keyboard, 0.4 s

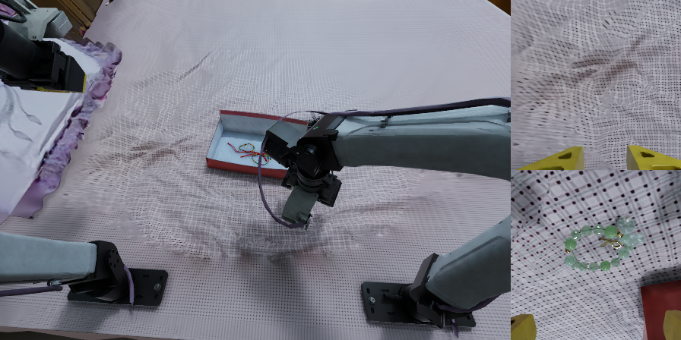R 121 483 290, 16 94 29, -89 1 46, 67. L -345 237 369, 1 87 49, 100 2 -5, 22. Camera 548, -2 81 59, 100 3 0

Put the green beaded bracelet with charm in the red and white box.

R> a2 f16 s5
